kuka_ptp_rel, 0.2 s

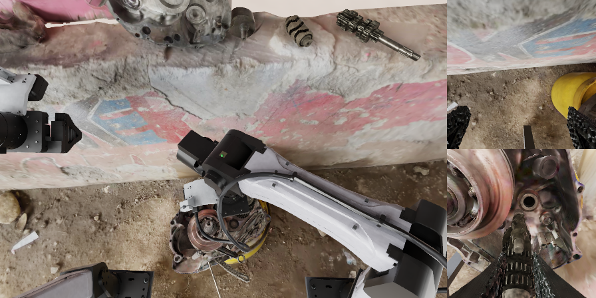R joints 57 110 97 -76 0 -46, 198 4 142, 0 1 -100, 98 21 0, 28. L joints 13 78 98 -84 6 11, 274 346 312, 44 -1 -90, 0 -100 1, 94. Camera 57 3 705, 44 3 -90, 3 -100 -2

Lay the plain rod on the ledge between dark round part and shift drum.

R: PTP_REL {A1 0.17, A2 0.43, A3 -0.72, A4 0.75, A5 0.15, A6 0.10}
R: GRIP(27.8)
